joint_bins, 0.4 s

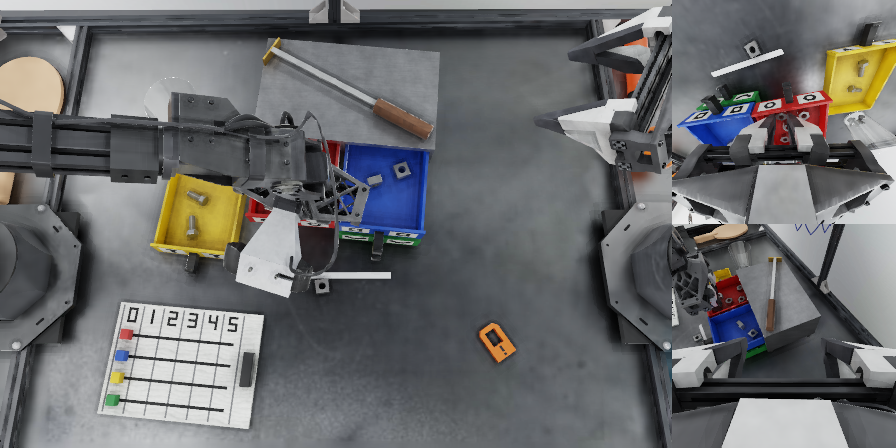R joints -29 -49 47 -3 40 2, 141 -220 265, 40 68 -62, 87 -50 1, 76. L joints 7 17 6 10 65 109, 83 43 82, 16 -2 -99, 27 96 2, 18. Camera -127 -1 688, 29 1 -96, 0 -100 -1

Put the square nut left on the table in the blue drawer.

128 128 128 128 128 128 239 128 128 129 128 127 128 100
